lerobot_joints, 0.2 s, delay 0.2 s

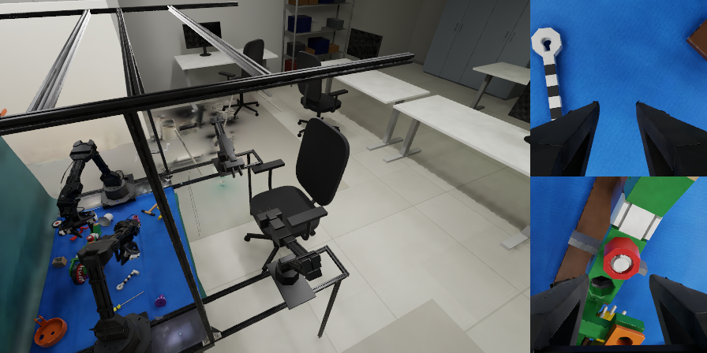R joints -16 12 3 1 73 149, 114 -68 160, -2 2 -100, -97 -24 1, 41. L joints -17 24 10 28 77 -149, -11 102 76, 55 24 -80, 50 -86 9, 24. Camera -346 1033 1182, -32 -70 -63, -91 42 0
{"right_j1.pos": -16.1, "right_j2.pos": 12.2, "right_j3.pos": 2.9, "right_j4.pos": 0.8, "right_j5.pos": 73.1, "right_j6.pos": 149.0, "right_grip.pos": 62, "left_j1.pos": -16.6, "left_j2.pos": 23.5, "left_j3.pos": 9.7, "left_j4.pos": 27.6, "left_j5.pos": 77.0, "left_j6.pos": -148.5, "left_grip.pos": 37}

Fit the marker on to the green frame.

{"right_j1.pos": -16.1, "right_j2.pos": 12.2, "right_j3.pos": 2.9, "right_j4.pos": 0.8, "right_j5.pos": 73.1, "right_j6.pos": 149.0, "right_grip.pos": 63, "left_j1.pos": -16.1, "left_j2.pos": 18.7, "left_j3.pos": 15.2, "left_j4.pos": 18.7, "left_j5.pos": 73.7, "left_j6.pos": -151.9, "left_grip.pos": 38}
